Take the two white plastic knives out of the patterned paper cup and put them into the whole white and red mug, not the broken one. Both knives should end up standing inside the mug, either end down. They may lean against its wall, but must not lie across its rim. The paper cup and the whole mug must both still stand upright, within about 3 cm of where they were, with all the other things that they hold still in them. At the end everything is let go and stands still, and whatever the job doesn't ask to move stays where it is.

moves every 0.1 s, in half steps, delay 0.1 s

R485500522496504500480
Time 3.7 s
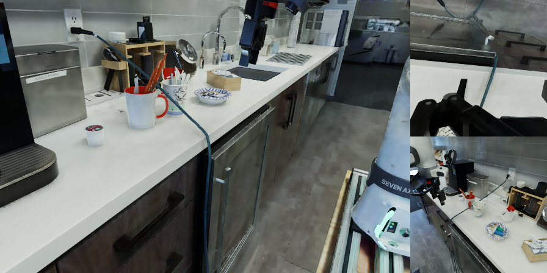C524 R529533432488599496464492407088e632442366

R471500543490510498480
R453500568485514499464
R439498584481518499474
R434498586479518499483
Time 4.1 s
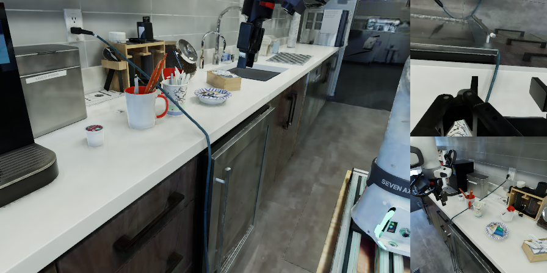C524 R527533437487599493460489409060e628441369

R430498589477518498475
R429498587477516498482
R433496584477514498484
R433494584475514497494
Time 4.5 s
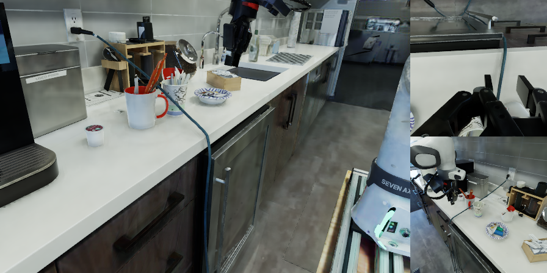C524 R519533449486598486450481416033e614438379

R432494586475514497500
R432492586477512498500
R431494587477512498500
R432494590477512498500
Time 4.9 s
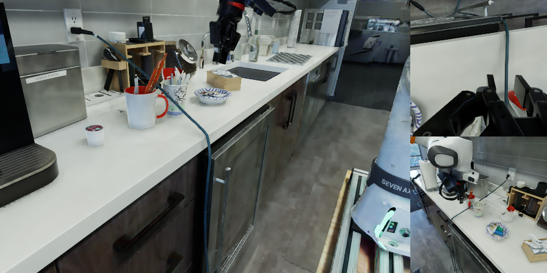C524 R511533460485596478442473423030e600439389

R435494589477512498500
R434498591479512499500
R432500592479512499500
R434500586482512497500
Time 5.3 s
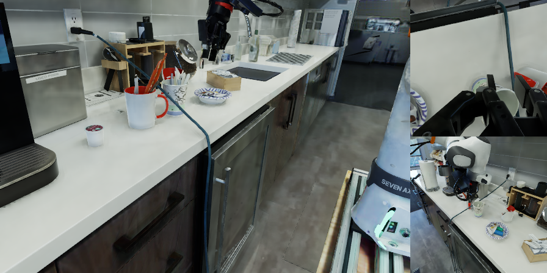C524 R503533472483594470436466431030e586444398

R434504580484510498500
R439506571486508497500
R443506560488506498500
R451504550490506498500
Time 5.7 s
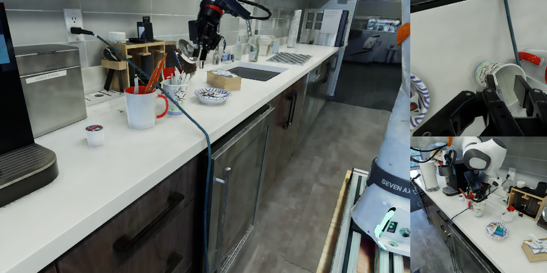C524 R495535482481592465433462436030e575451408

R460502538492504499500
R467500530494504500500
R472498524494502500500
R473496520494502500500
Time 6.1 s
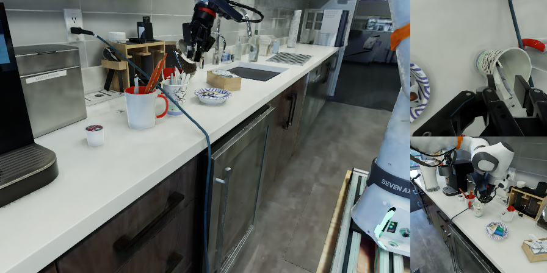C524 R491537488481591464432461438030e570457414

R476496519494502500500
R477498517
R477498515
R478498513
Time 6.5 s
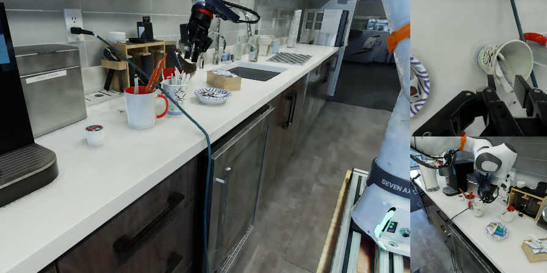C524 R489538490482591463432461438030e568460416

R482496508
R485492505
R489490502
R491490501
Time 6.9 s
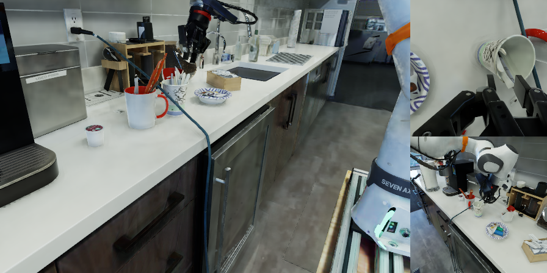C524 R487539491482591463432461438030e566462418

R492490499
R492490499
R494492500
R496496500
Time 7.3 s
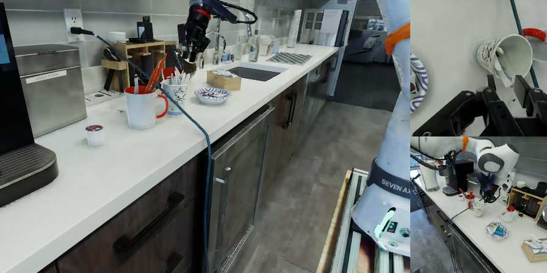C524 R487538491481591462431460439030e566463418

hold
hold
hold
hold
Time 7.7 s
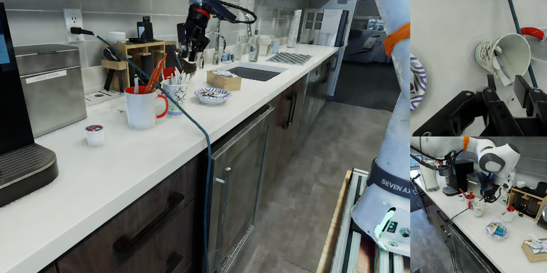C524 R486538491481590461431460440030e566463419

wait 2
R498512495501498503500
R496524492502496505500
R494536487502494505500
R493548485504494508500
R492548486504494506500
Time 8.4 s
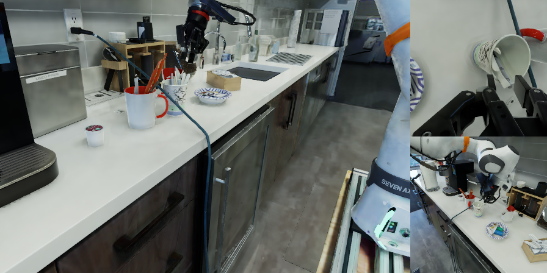C524 R485540490481590460432459440030e566464419

R494544487504496506500
R497530490505496504500
R498518495507496505500
R499512497507496505500
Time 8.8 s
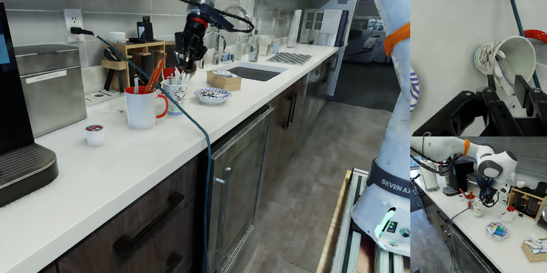C524 R485545488481589459432458439030e565464419

R500510500507496505500
R503508499507496505500
R503508499507496505500
R503514493505498504500
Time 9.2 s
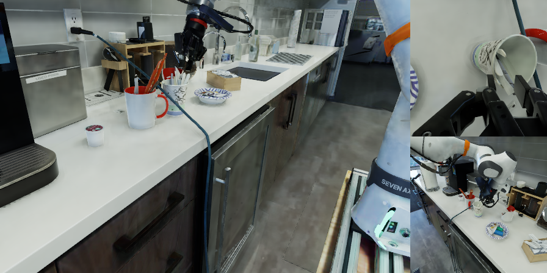C524 R484545489481590460433458438030e565464419

R503518486
R504520482
R503524482
R503522482
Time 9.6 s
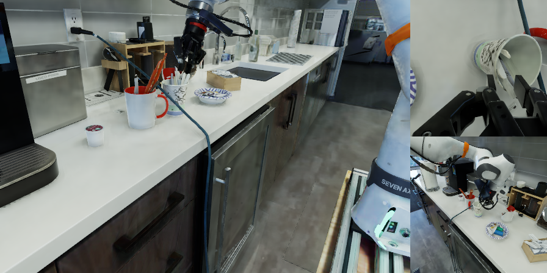C524 R484549488480590462434459437030e565463418

R502520484
R503512486
R502504490
R503498493499500502470
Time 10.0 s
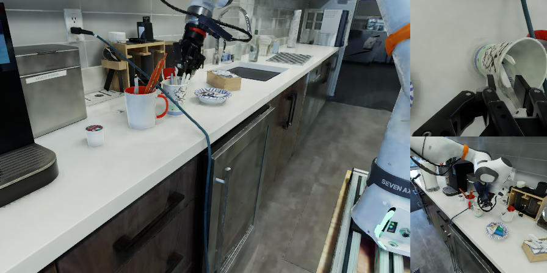C524 R483552486481590462434459437030e565463417

R502494494499500502470
R501494496499500502473
R501494496499500502484
R503496497499500502489
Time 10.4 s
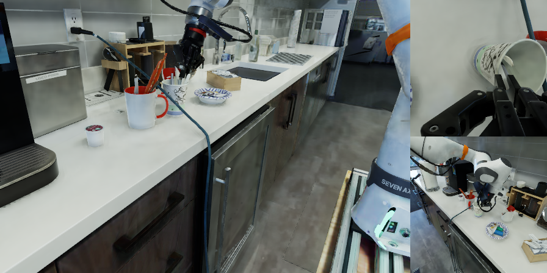C524 R483552486480590462434459437011e565462417

R503498499500500500489
R503498499500500500489
hold
hold
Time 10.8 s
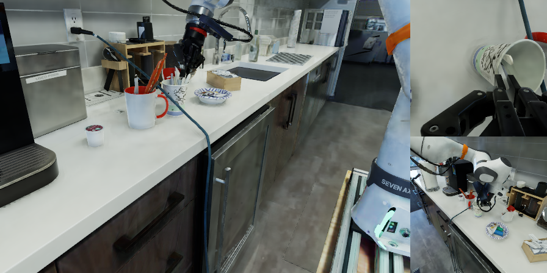C524 R484552485480590461434458437011e565462416

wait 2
R501484509
R503466516
R508432531
R514402544
R520378550
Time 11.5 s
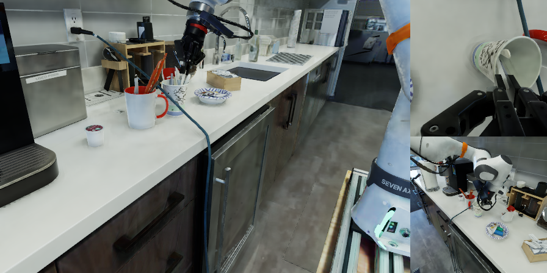C524 R484547487478590462435458437011e566461416

R522368555
R516362549504502495490
R508360541511502493490
R481402506518502492490
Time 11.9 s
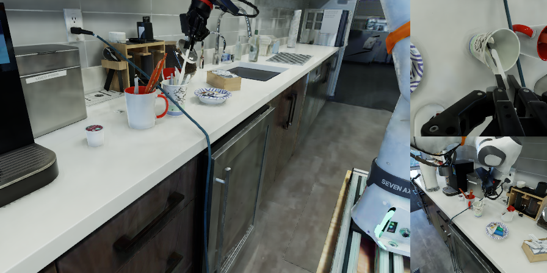C524 R486527494476590464437457436011e569461418

R464440470522502491490
R451474441525504490490
R461494449521504491490
R466502442522506491490
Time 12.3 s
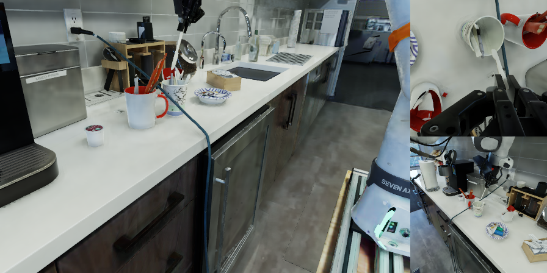C524 R479516491475593473437463431011e569458414

R470504442524506494490
R466504436527506495490
R477502442521506495490
R477502436521506495490
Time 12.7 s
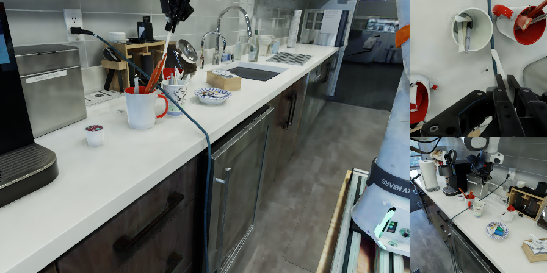C524 R471515482475595484437471428011e571452405

R475502435524506494490
R468502431527506495490
R474502443521504495490
R474504437522504493490
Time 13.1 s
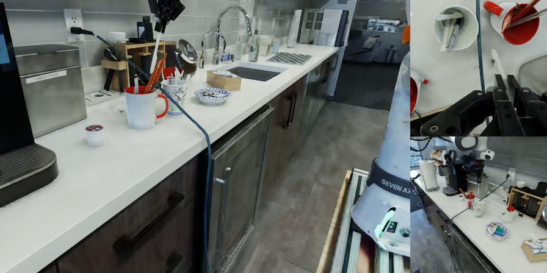C524 R465515472475597495436480426011e574448398

R480504444521506491490
R481506448521506491490
R481504453518506492490
R487502467515506493490
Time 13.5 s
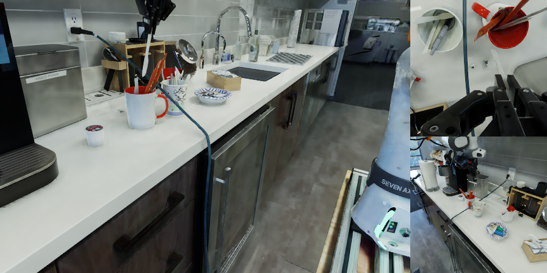C524 R460516462477597503436488424011e575446394

R493502478513506494490
R495500485513506494490
R496500488513506494490
R495500490511506493490
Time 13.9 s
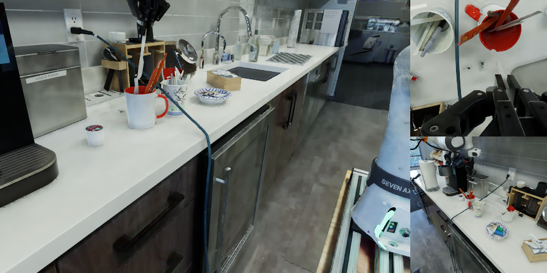C524 R457517457479598508436492424011e576445391

R495500490510506495490
R496498492510506495490
R496498492510506495490
R498498495510506495490
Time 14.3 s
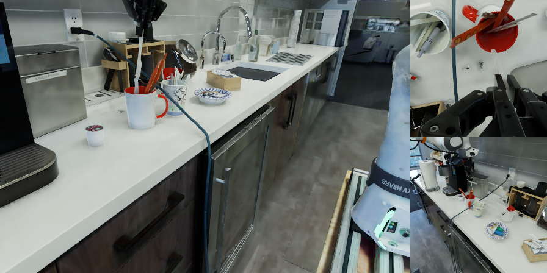C524 R456517454481598511436495424011e576445390

R498498499508506496490
R500498504505506498490
R503496510505506498490
R503496510505506498490
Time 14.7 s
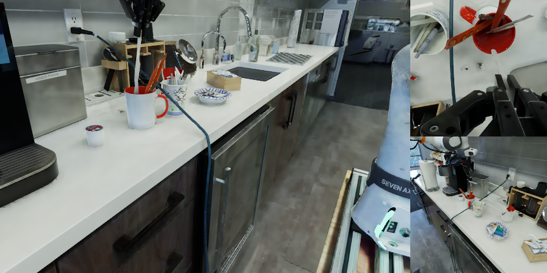C524 R456517452481598512435497424011e576445390

R503496510505506498490
R502496511505504498490
R503498510505504498490
R500498506
hold
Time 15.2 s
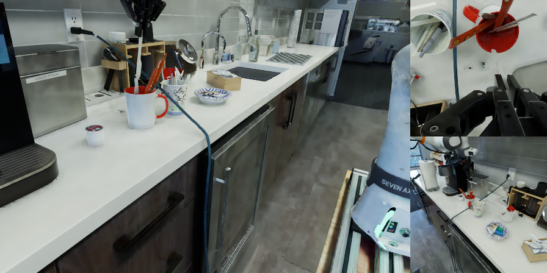C524 R456517453482597514434499425011e576445390

hold
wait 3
R496516505498500495490
R491534507493500489490
R485558511491500479490
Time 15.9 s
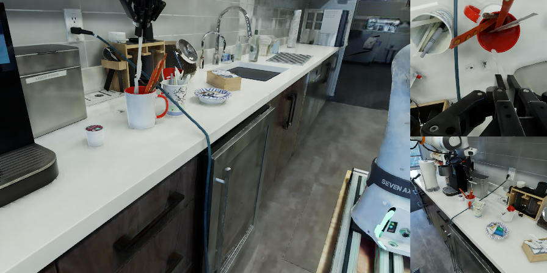C524 R456517453483597515433500425011e575445390

R477578515484500473490
R470588517482500468490
R462592516480500467490
R462588511480498473490
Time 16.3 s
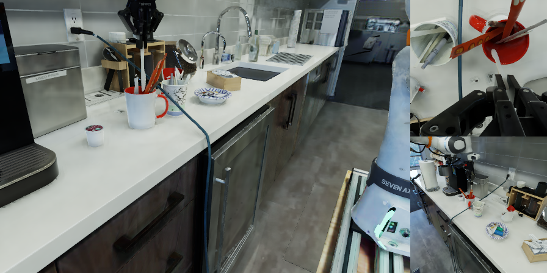C524 R456527455495599511432505427011e567450393

R465584508482496478490
R475574504485494488490
R484566498488494493490
R492554493489496496490
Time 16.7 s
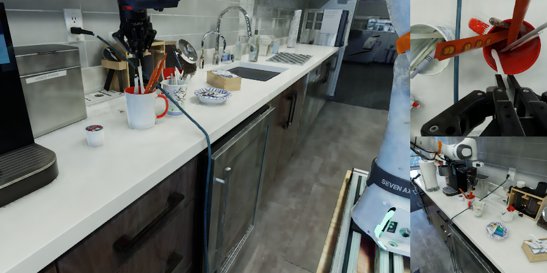C524 R453539457505600507432509427011e556459396

R495544490490496498490
R493530491491496501490
R493520491492496504490
R490514492492496504519
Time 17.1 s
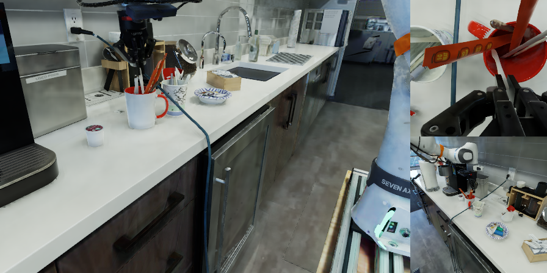C524 R453545457508599506433510427011e554461397

R492512493492496504519
R493512491492496504518
R493512491492496504509
R494512493492496504500
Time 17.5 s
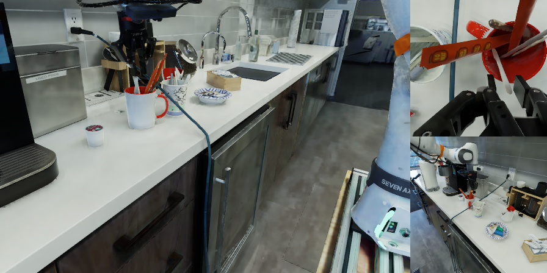C524 R453545457507600505433509426030e554461397

R497510497
R498506499
hold
hold
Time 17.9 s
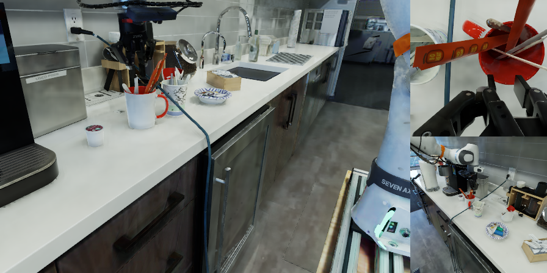C524 R452546456506600502434506425030e554461398

hold
hold
R497476501
R495454502
R501426515499508504500
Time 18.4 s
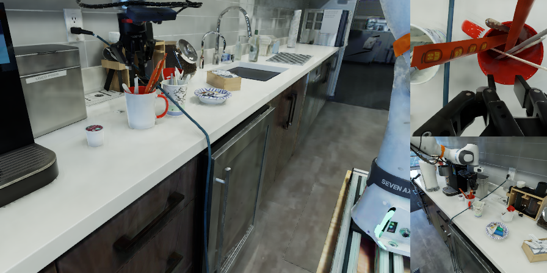C524 R452546456506600502434506425030e554461398

R509406527495518507500
R529418543489530511500
R544436555486540514500
R560462557484546515500
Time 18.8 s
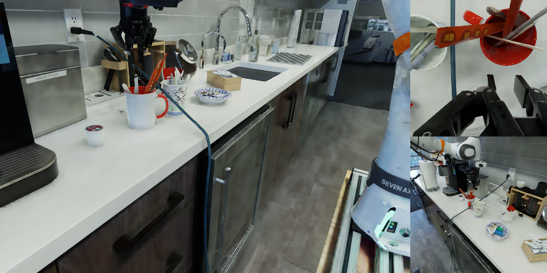C524 R451536461499600501429500430030e556460399

R570478554483548517500
R579494545485548518500
R589500535485548518500
R598506524485546518500
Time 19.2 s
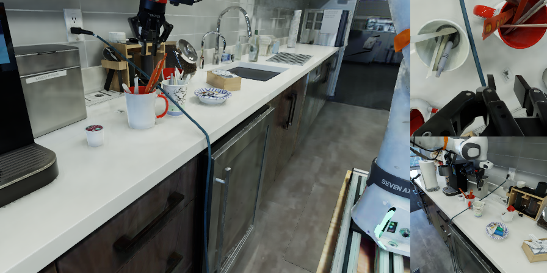C524 R459533472489599494416487447030e562456402

R603508517487544519500
R584504504489532513500
R587506501489532513500
R585506500489532513500
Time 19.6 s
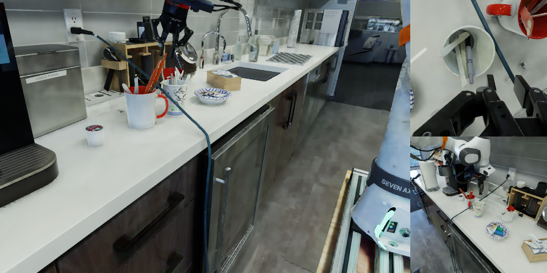C524 R471534478479597491410477464030e571450401

R573506499491528512500
R572506501491528512500
R566504501491526512500
R560502499492524510500
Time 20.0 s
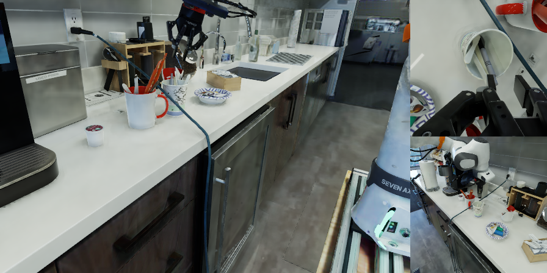C524 R481536481472595491408470476030e578447400

R554500499493522508500
R541498494493516506500
R533498493493514506500
R526498493496512505500
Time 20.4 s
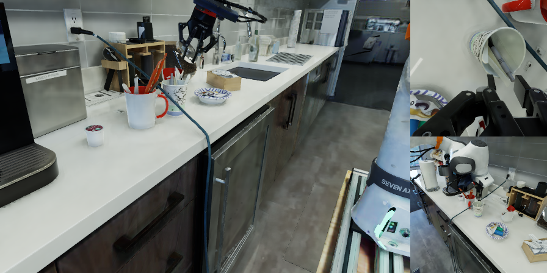C524 R487537483467594491407466485030e583445399

R526498495496512505500
R526498495496510505500
R527496495496510505500
R527496497496510505500
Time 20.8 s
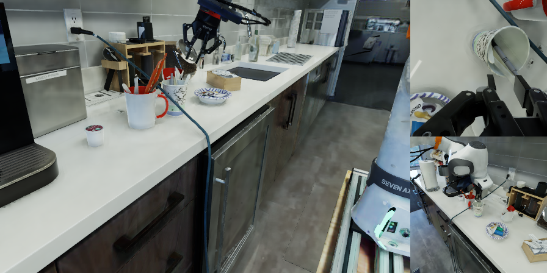C524 R490538484464593491407464490030e585444398

R523496496497508503500
R517496494497506501500
R510494491
R506494489
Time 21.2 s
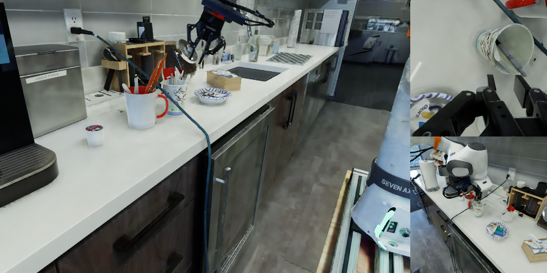C524 R493538484463593491408463493030e586443398

R505494491
R505494491
R505494491
R505496493
R502498494
